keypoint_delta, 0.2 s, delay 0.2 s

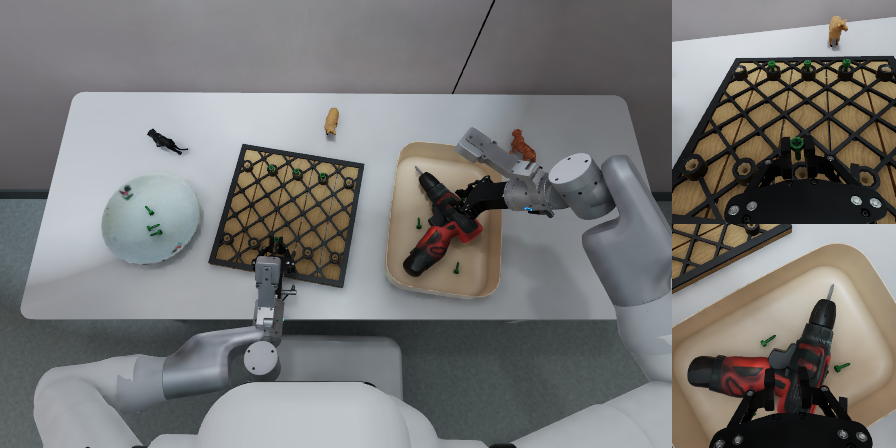R 258 737 302, -41 87 29, 58 0 82, 21. L -121 831 234, 1 27 96, 100 4 -2, 11. Camera 909, 1 95 32, 100 -1 0

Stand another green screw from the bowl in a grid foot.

R500500500503500504497500496 L504499498494504499503506498
